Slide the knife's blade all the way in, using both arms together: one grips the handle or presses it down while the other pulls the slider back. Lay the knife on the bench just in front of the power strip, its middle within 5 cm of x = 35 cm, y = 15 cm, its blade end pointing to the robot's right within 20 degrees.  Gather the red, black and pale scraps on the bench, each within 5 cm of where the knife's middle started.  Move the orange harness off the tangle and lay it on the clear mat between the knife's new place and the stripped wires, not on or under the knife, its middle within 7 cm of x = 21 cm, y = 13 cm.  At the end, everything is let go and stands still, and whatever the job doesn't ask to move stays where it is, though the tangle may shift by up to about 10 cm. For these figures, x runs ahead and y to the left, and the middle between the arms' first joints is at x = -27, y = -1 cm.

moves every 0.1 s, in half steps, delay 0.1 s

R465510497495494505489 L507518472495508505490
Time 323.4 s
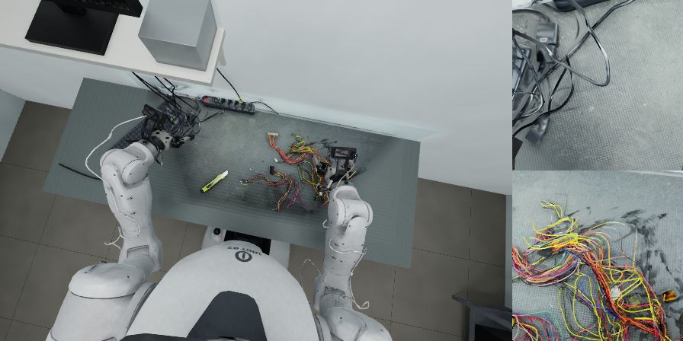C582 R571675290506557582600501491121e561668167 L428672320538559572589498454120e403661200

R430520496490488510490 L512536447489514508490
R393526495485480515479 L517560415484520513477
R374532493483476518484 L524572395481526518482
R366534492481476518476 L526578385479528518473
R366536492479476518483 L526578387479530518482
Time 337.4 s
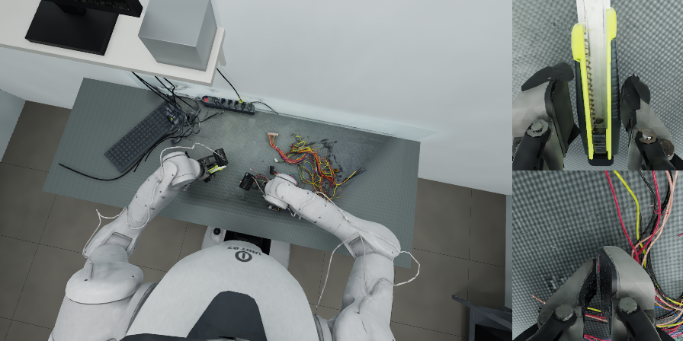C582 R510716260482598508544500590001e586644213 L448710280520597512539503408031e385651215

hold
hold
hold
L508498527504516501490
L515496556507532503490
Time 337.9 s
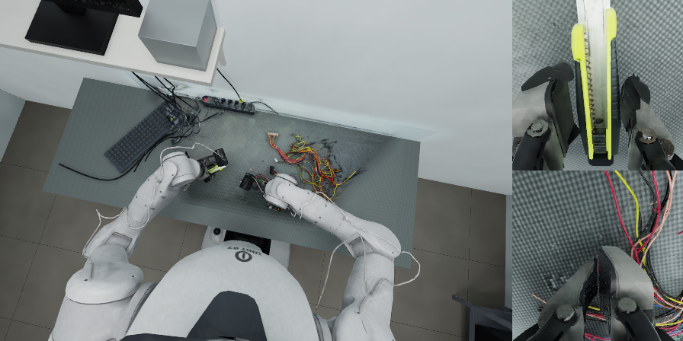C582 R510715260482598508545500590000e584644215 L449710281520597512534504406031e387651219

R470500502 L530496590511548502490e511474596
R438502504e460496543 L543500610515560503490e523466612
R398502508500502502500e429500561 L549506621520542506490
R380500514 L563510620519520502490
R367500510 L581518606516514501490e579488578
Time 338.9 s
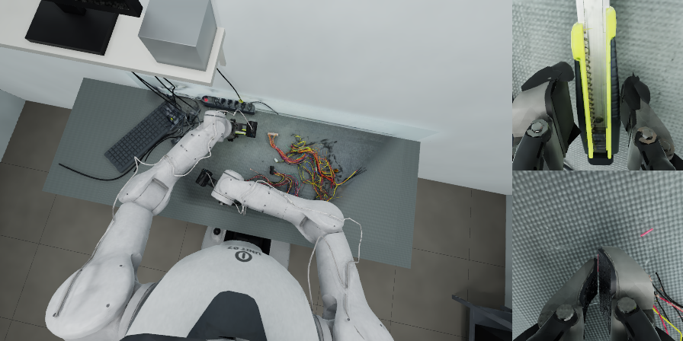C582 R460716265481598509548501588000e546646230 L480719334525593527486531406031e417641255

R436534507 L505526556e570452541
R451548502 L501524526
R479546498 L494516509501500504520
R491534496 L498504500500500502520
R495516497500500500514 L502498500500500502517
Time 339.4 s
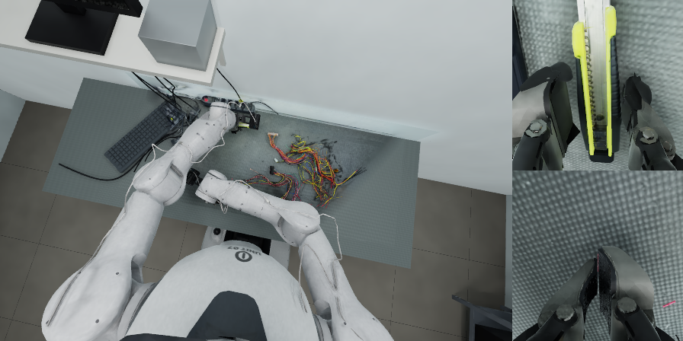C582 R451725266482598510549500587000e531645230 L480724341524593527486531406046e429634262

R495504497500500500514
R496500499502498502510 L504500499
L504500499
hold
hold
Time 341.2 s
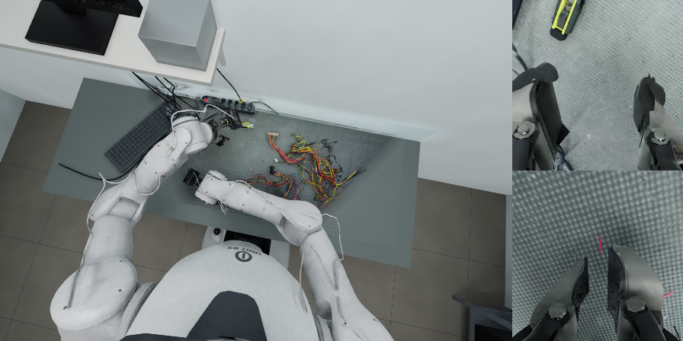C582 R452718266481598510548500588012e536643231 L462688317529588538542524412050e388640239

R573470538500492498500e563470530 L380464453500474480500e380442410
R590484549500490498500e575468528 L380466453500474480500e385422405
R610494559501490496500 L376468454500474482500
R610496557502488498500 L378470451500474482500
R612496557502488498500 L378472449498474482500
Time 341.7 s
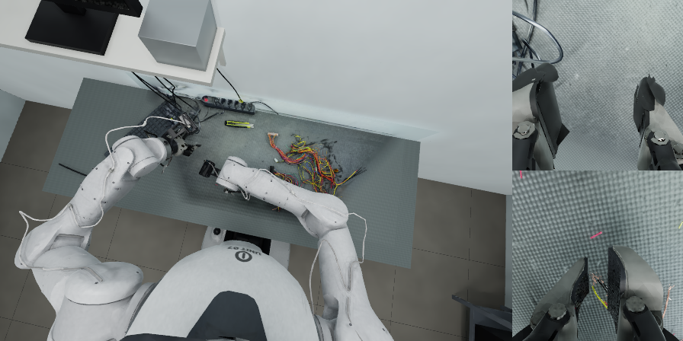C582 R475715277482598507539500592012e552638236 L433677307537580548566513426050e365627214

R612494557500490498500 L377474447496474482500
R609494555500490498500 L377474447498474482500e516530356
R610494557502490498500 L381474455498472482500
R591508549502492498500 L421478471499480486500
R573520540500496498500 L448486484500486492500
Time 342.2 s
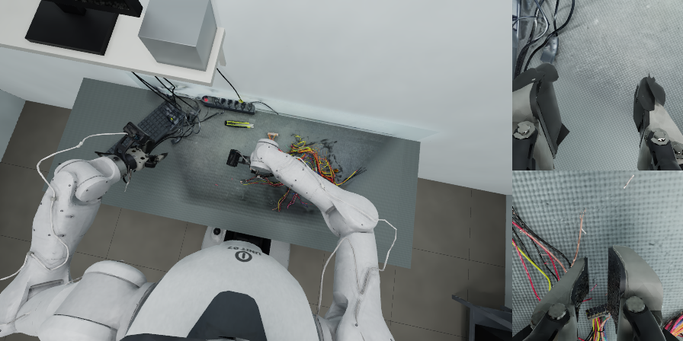C582 R502715290483598505528500596012e566634235 L406670296539574555581501441050e362623188

R548532523 L478494490499494496500
R534540516 L491500496
R515526505
R502508500
R494498501
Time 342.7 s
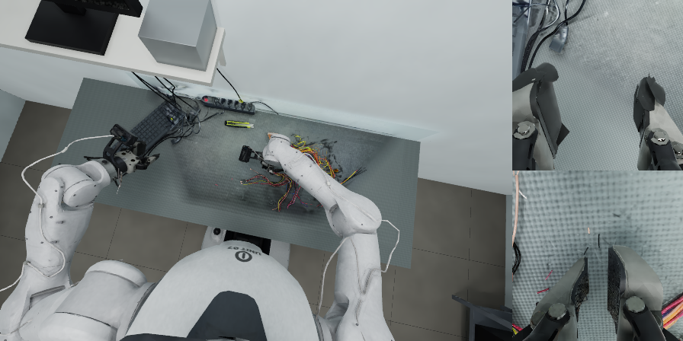C582 R509721294484599505528500596012e568634235 L403669295539574556582500443050e364624184

R496498501
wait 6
R500506500
R500512500
R500514498
R502516498
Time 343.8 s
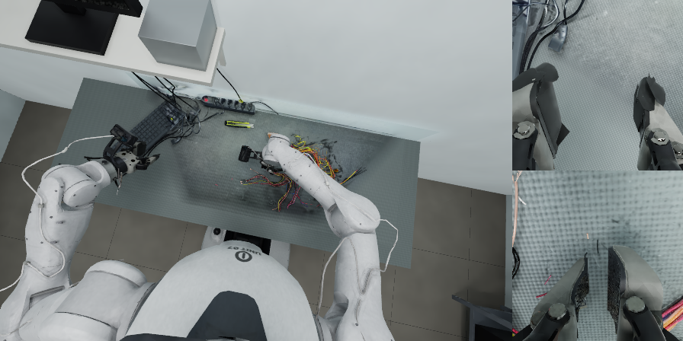C582 R509723294483598505528500596012e567634235 L403669295539574555582500443050e364624184

R502516498
R502516498500500500500
R499514496
R501512496
R502512498
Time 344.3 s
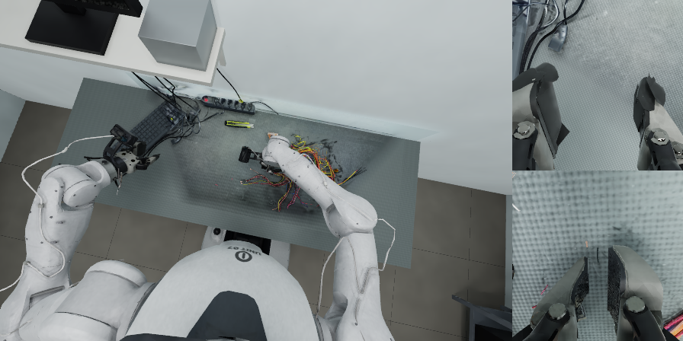C582 R509726294483598505528500596012e566635235 L403669295539574555582500443050e364624184

R502512498
R500512498
R500514498
R500500500
R500500500
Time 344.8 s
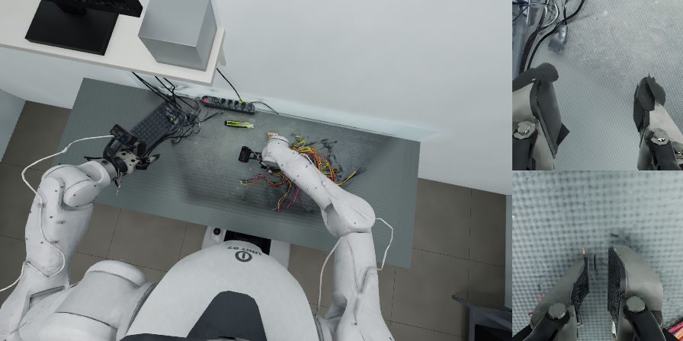C582 R508726295482598505527500596013e565635235 L403669295539574555582500443050e364624184

hold
hold
R502504500500500500496
R502508500
R502506498500500500488
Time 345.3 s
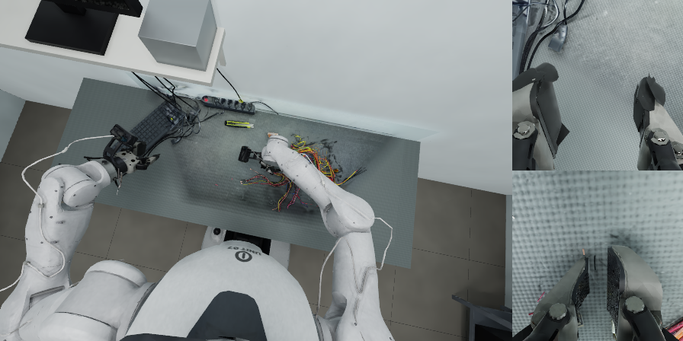C582 R508727295483598505528500596009e565635235 L403669295539574555582500443050e364624184

R500504498500500500490
R502492498
R502482498
R499448494
R500420488
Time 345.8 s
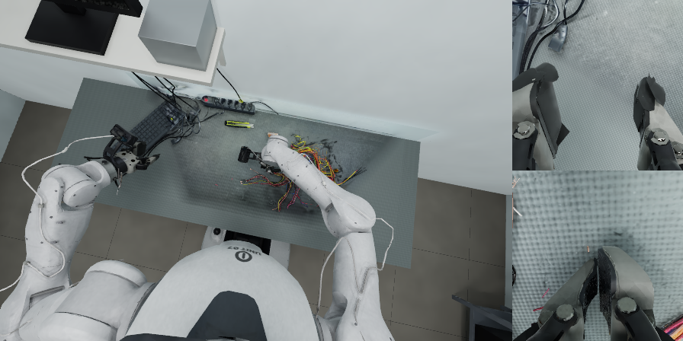C582 R508722293483598504528501596000e566634235 L403669295539574555582500443050e364624184

R497444495
R500482502
R504500501
R504500501
R504500499
hold
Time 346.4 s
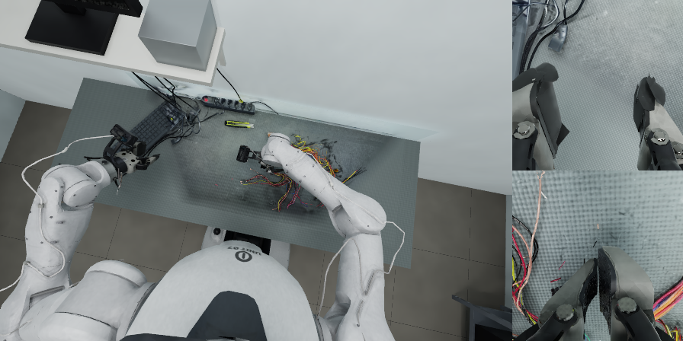C582 R508715293483598505527500596000e569632235 L403669295539574555582500443050e364624184

hold
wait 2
R471500489500504502500
R442500477500506502500
R401500457500508502500
R379502447501510504500
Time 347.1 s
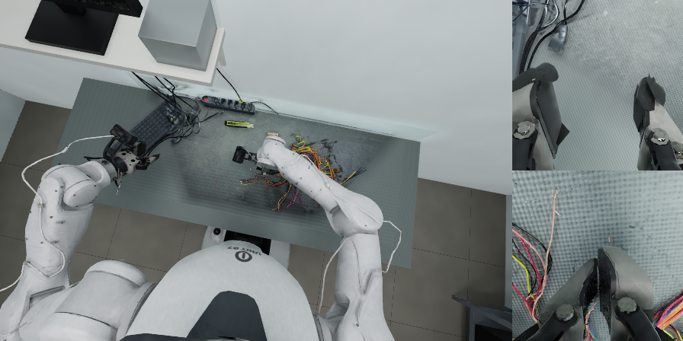C582 R498715290483598507534499594000e565634235 L403669295539574555582500443050e364624184

R370502441499510504500
R372502442498510502500
R372502444501510504500
R374502444501512504500
R394510450498510502500
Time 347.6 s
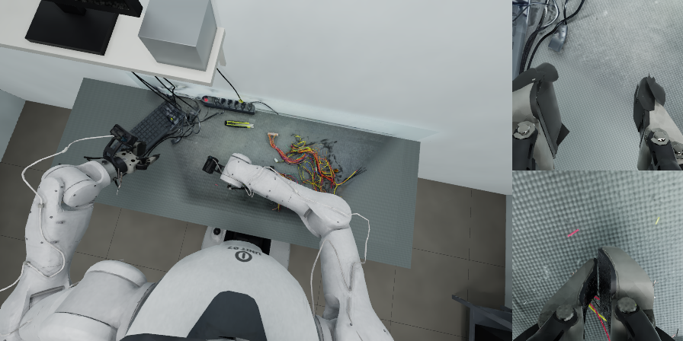C582 R467715276481598510546499589000e548639235 L403669295539574555582500443050e364624184

R408514457498506502500
R437534472
R451548477
R477546486
R488532492
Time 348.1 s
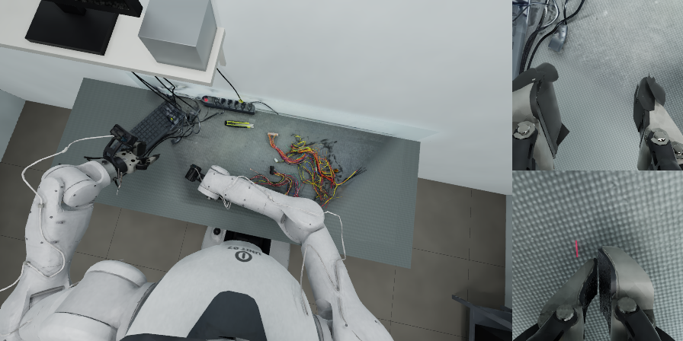C582 R452723269481598510548500588000e533642232 L403669295539574555582500443050e364624184

R498516498500500500514
R497506496500500500514
R496500499500500500510
R496500499
R496500499
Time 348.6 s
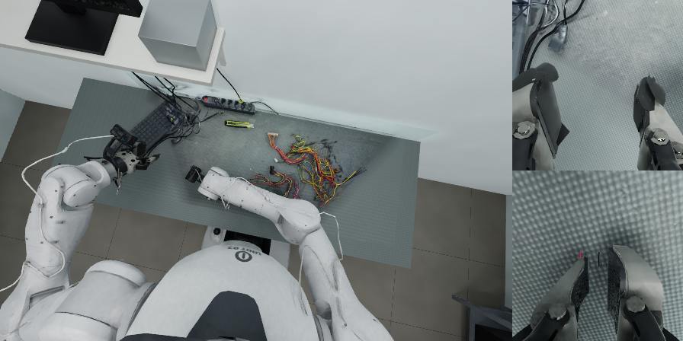C582 R452725269481598510548500588012e532643232 L403669295539574555582500443050e364624184

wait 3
R505472503
R509446506
R530442527502506500500
R548450537502514500500
R579472558500524498500
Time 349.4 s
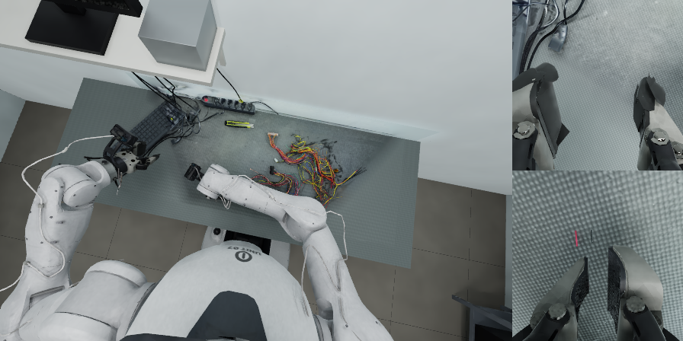C582 R457715273482598511552500585012e538641234 L403669295539574555582500443050e364624184

R596488570498530498500
R610498580497534496500
R610496580499534496500
R595506568500530498500e540482508
R579518556498526498500e526486507
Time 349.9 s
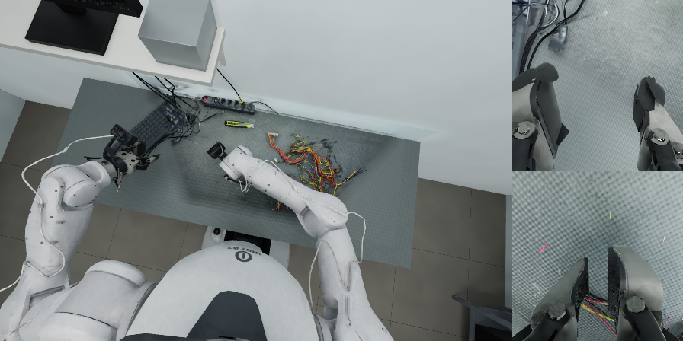C582 R480714290486598514574501568012e549639236 L403669295539574555582500443050e364624184

R555532540500514498500
R536544525
R518530509
R506510499
hold
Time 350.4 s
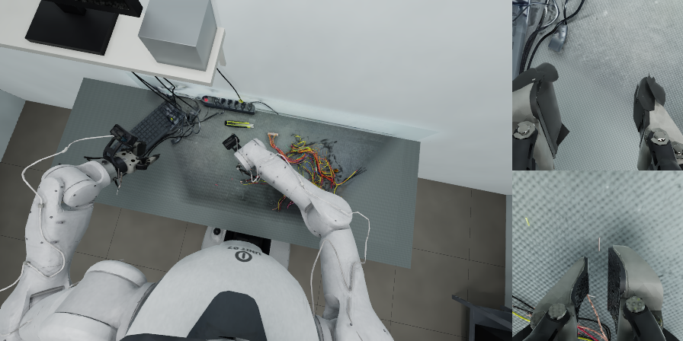C582 R489721296488598514578500563012e551638236 L403669295539574555582500443050e364624184

hold
R498504500
R498510500
R502514498
R502514498
R502514500
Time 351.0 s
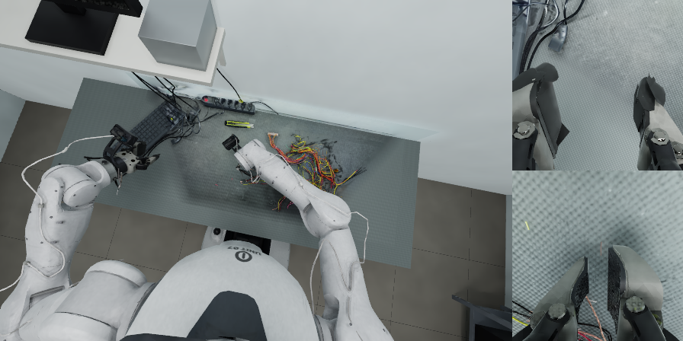C582 R489723296488598514578500563012e550639235 L403669295539574555582500443050e364624184

R502514500
R502512500
R500512498
R500510500
R500510500
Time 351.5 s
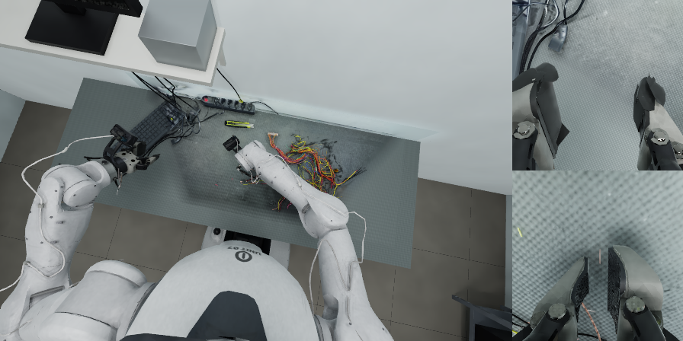C582 R489726296488598514578500563012e549640235 L403669295539574555582500443050e364624184

R500510500
R500512498
R500500500
R500500500
hold
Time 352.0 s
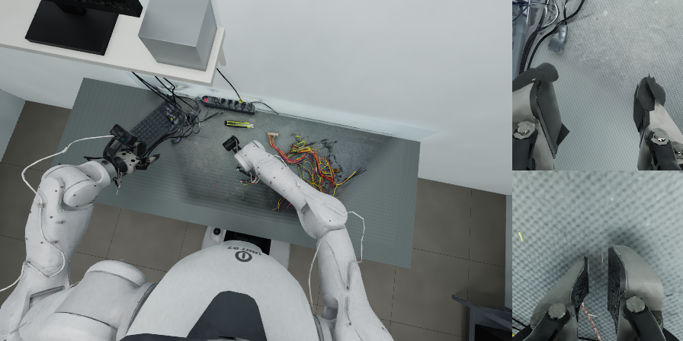C582 R489727296488598514578500563012e548640235 L403669295539574555582500443050e364624184

hold
R500502500500500500496
R500506500
R500504500500500500488
R500504500500500500491
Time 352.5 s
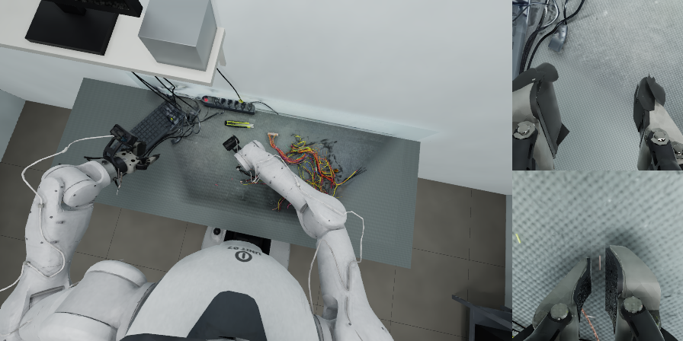C582 R488727296488598515578500563001e548640235 L403669295539574555582500443050e364624184

R500492498
R500480498
R493446493
R485420489
R487444495
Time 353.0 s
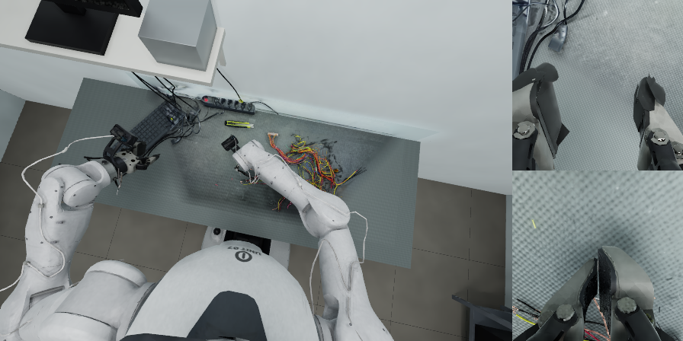C582 R486718294489598514578500563000e550638236 L403669295539574555582500443050e364624184

R496480501
R506500501
hold
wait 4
R476500484500496500500
R451500467500490502500
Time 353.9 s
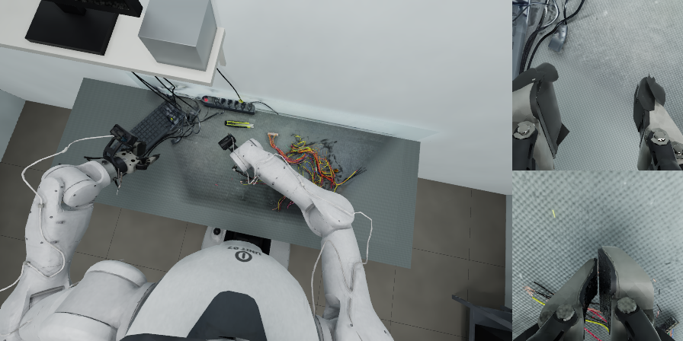C582 R485715294489598515578500563000e550637236 L403669295539574555582500443050e364624184

R411500444502482502500
R394502432502478502500
R382502422501476504500
R387502425500478502500
R401510436500482502500
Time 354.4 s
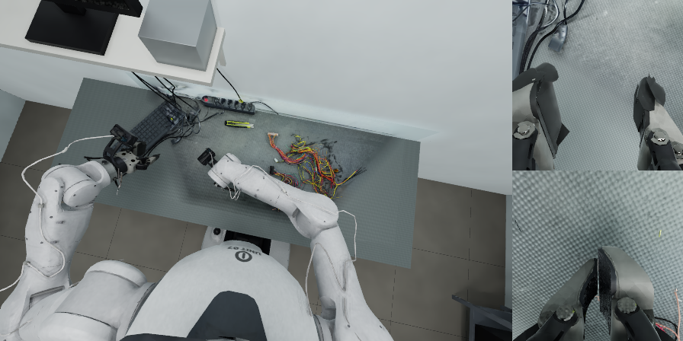C582 R460715278484598514565500576000e539639235 L403669295539574555582500443050e364624184

R418516447500486502500
R445534462500492500500
R458546472
R479544486
R490534492
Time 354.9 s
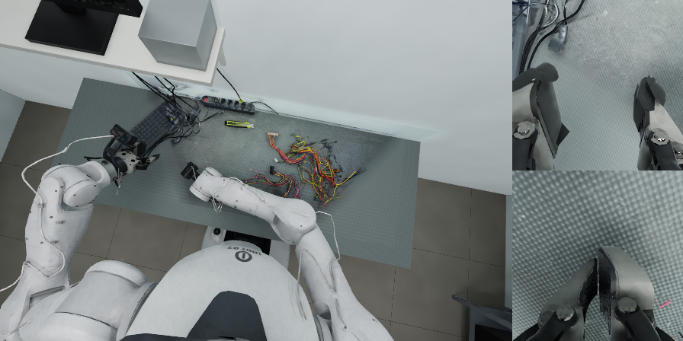C582 R447723269483598513560500580000e527641232 L403669295539574555582500443050e364624184

R497518496500500500514
R497506496500500500514
R496500499500500502510
R496500499
hold
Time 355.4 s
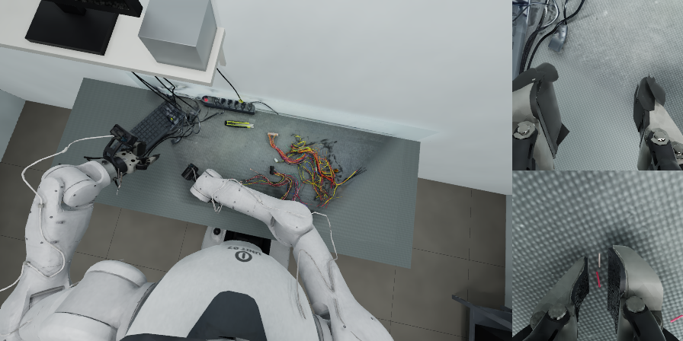C582 R447725269483598513560500580012e527642231 L403669295539574555582500443050e364624184

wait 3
R505470503
R509442506
R527430521502502502500
R543434532
R575458550505510503506
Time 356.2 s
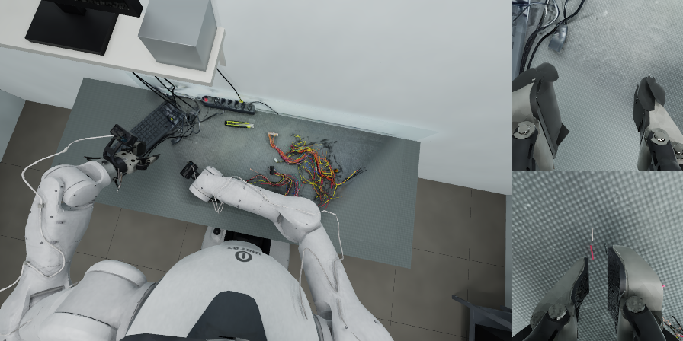C582 R452714272482598513561500579012e535640234 L403669295539574555582500443050e364624184

R595478565507516505506
R612492571507518505508
R610490572507516507506
R614492571507516505507
R614492571507518505505
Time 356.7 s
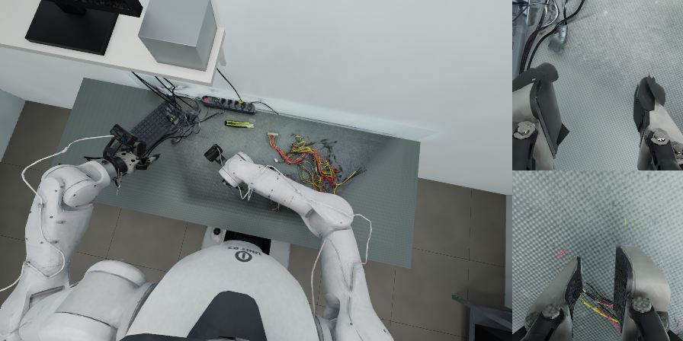C582 R478710289480596522572499569023e556638235 L403669295539574555582500443050e364624184

R612490571507518507507
R612490571507518507505
R614492571505518505507
R615492573505518505505
R605504566507516505506
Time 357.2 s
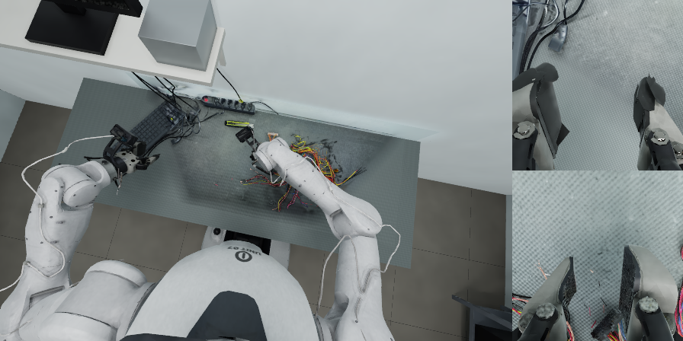C582 R507708307479593530582500557033e570637232 L403669295539574555582500443050e364624184

R593518559505514503500
R567534538500508502500
R546542523
R520528508
R502510502
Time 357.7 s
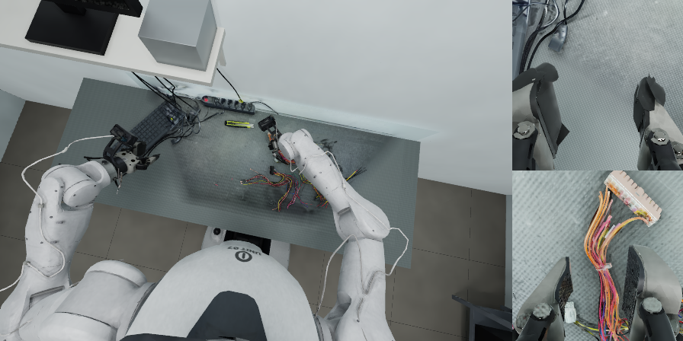C582 R523715316479592534586500552036e574636230 L403669295539574555582500443050e364624184

R494500499
hold
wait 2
R498518500
R498536498
R499540496
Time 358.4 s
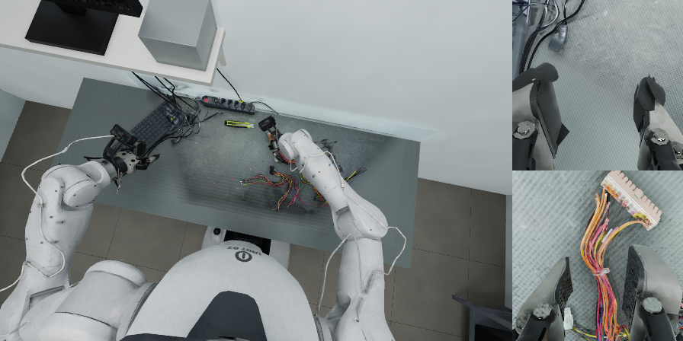C582 R522718317479592534585500552036e572637230 L403669295539574555582500443050e364624184

R499532496
R500528500
R500528500
R500516498500500498463
R500506498500500498463
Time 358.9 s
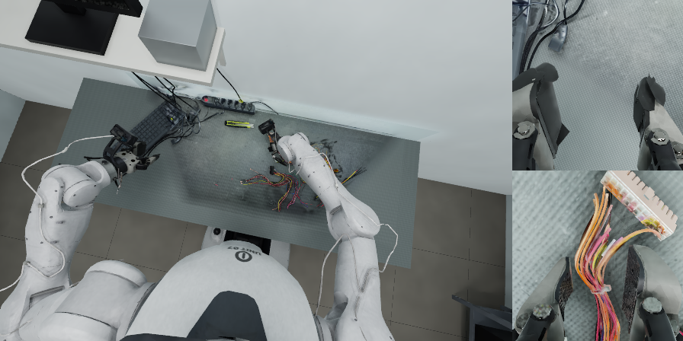C582 R522725316479592534585500552023e569639230 L403669295539574555582500443050e364624184

R500500500500500500477
R500500500500500500492
R500500500500500500492
R500500500500500500492
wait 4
R500490498
R499478496
R501472494
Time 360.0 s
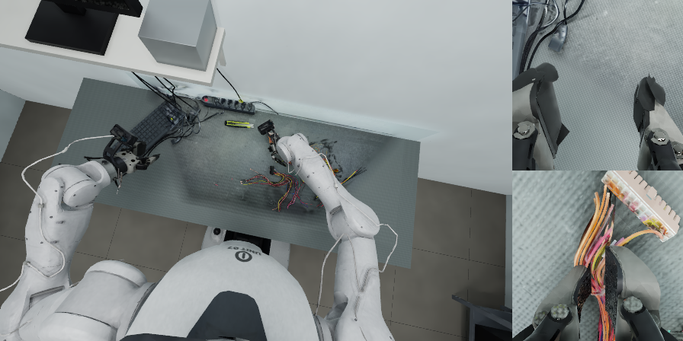C582 R521723316480592534585500553009e571639230 L403669295539574555582500443050e364624184

R500470492
R499468484
R498464478
R496460470
R493458465
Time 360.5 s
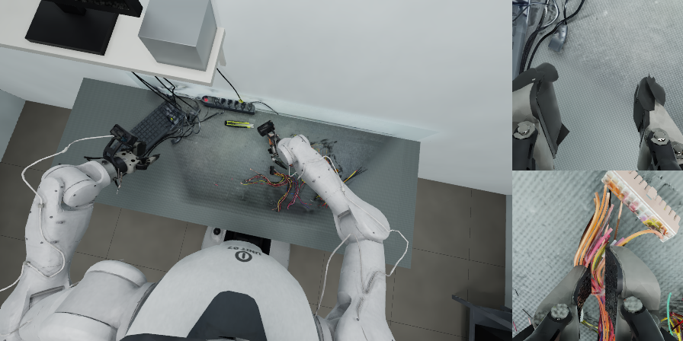C582 R521716310480592534585500552009e577638227 L403669295539574555582500443050e364624184

R491452455
R489448447e537504470
R490454453e529504474
R492466459
R498480478
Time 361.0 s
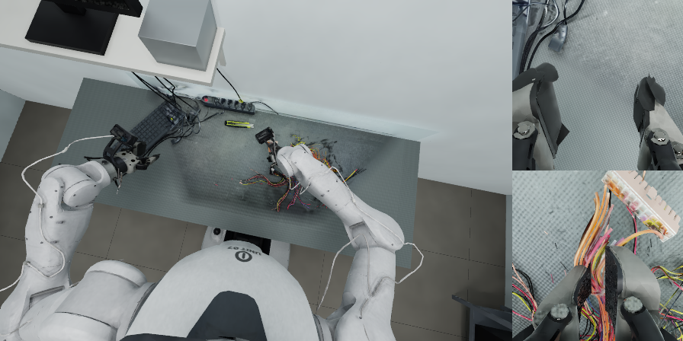C582 R518705299480592534585500552009e584638222 L403669295539574555582500443050e364624184

R501494494
hold
hold
R473504509500496502492
R443508520503494504492
R402510532505488503492
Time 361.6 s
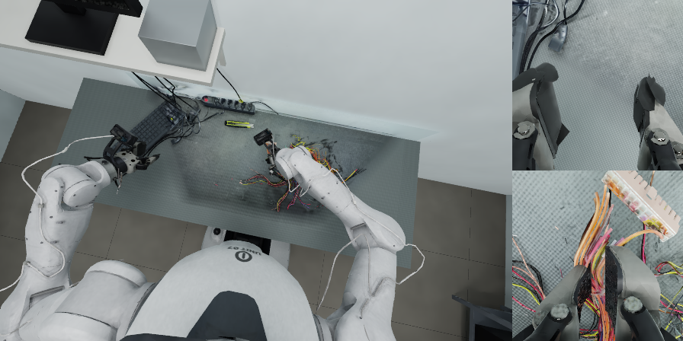C582 R513705300478591534584500554009e580638224 L403669295539574555582500443050e364624184

R383514538505484503492
R374514542505484505492
R376516541505486505492e391512534
R378516541505486505492e385508527
R377518535506486507492
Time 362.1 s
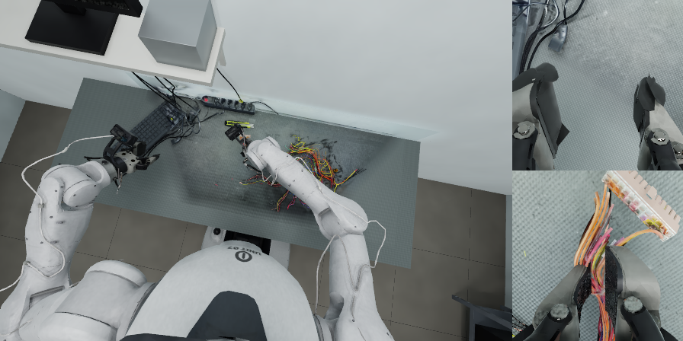C582 R482709310469588535575500566009e556640233 L403669295539574555582500443050e364624184

R396536531503490504492
R414554528502494500492
R445554519
R467546511
R489538504
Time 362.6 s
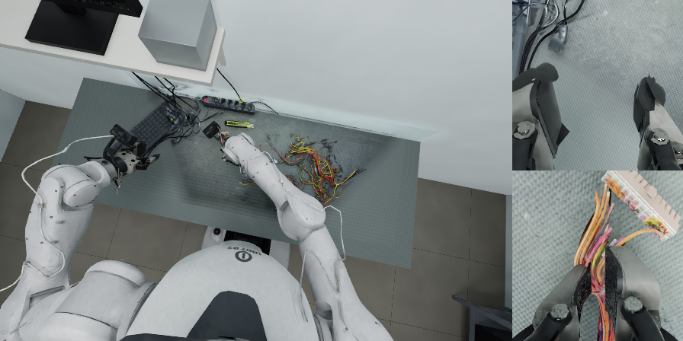C582 R462720317465587535571500570009e529636235 L403669295539574555582500443050e364624184

R498530500
R500518500498500500532
R502506498498502500532
R502498502500502500523e506504501
R500500500500500500506
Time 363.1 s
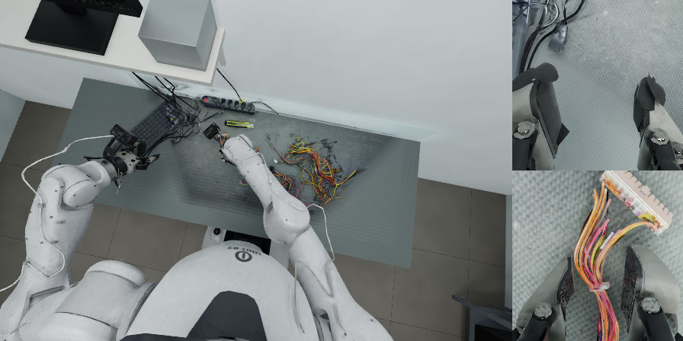C582 R462723317466587535572500569038e520634234 L403669295539574555582500443050e364624184

hold
hold
hold
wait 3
R507474493
R515450485
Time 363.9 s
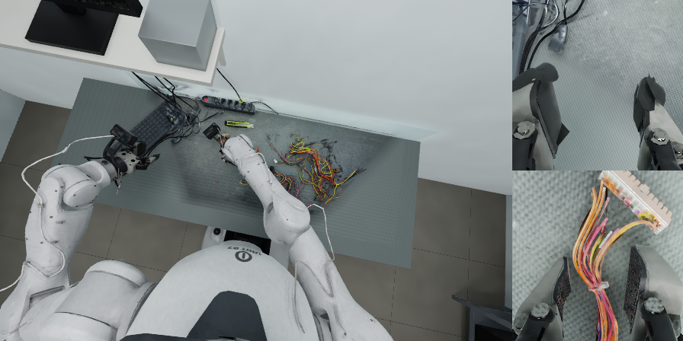C582 R462722316467588535572500569039e526635234 L403669295539574555582500443050e364624184

R537428470503500504506e639540501
R551416459503504504506
R574428450505510505522
R587440446510516508519
R600452441509520506529
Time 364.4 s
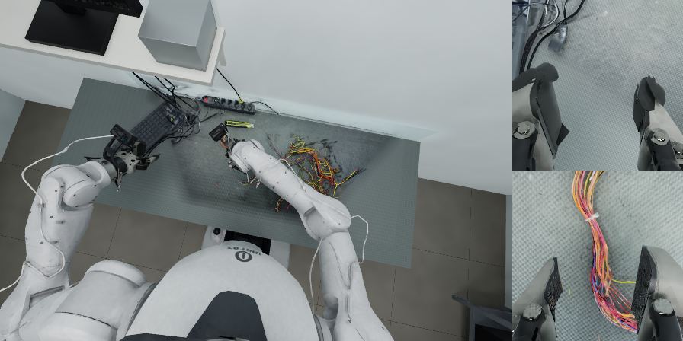C582 R478704306467585542578500562061e557643230 L403669295539574555582500443050e364624184

R598450439509518506520
R598450439510518508529e603518422
R600452439509518506520e595512415
R594456440507518507526
R589456445507518507517
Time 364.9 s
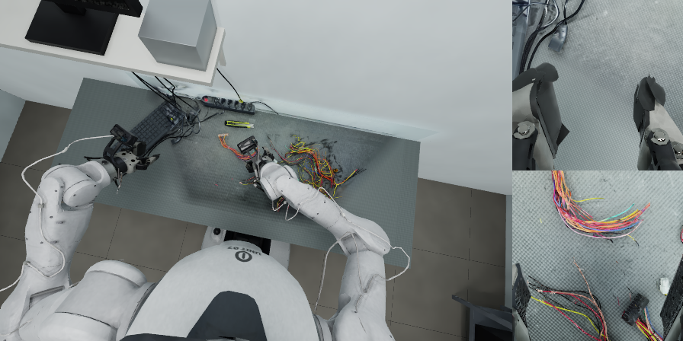C582 R503691291470578554588500548104e583646213 L403669295539574555582500443050e364624184

R567468460507514503516
R543480473504508501508
R520490486
R509498496
hold
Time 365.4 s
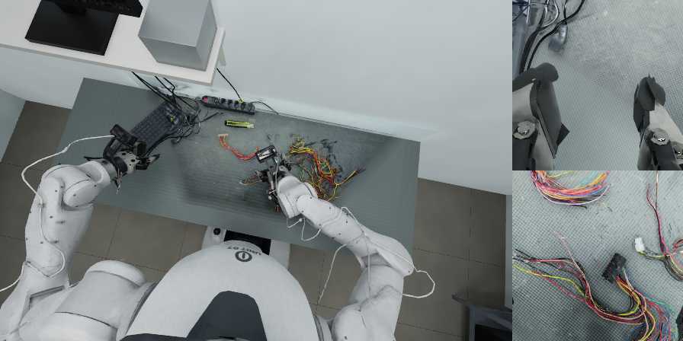C582 R512686285473576559591500542119e593644203 L403669295539574555582500443050e364624184

hold
hold
hold
hold
hold
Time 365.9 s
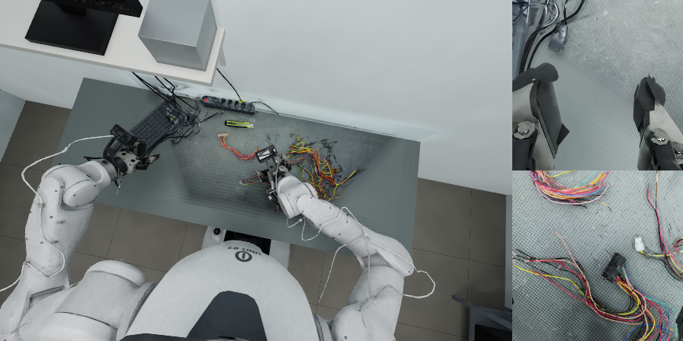C582 R512686285473576559591500542119e593644203 L403669295539574555582500443050e364624184

hold
hold
hold
hold
hold
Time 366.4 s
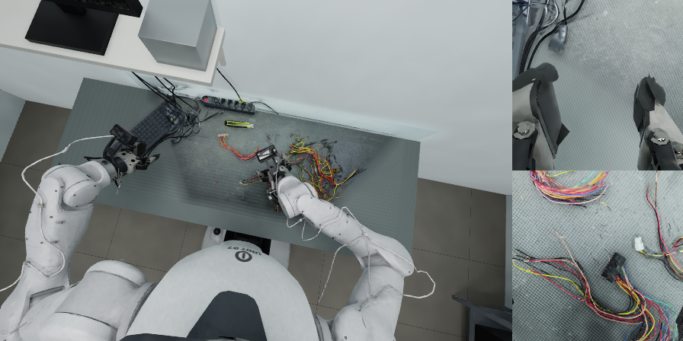C582 R513686285473576559591500542119e593644203 L403669295539574555582500443050e364624184

hold
hold
hold
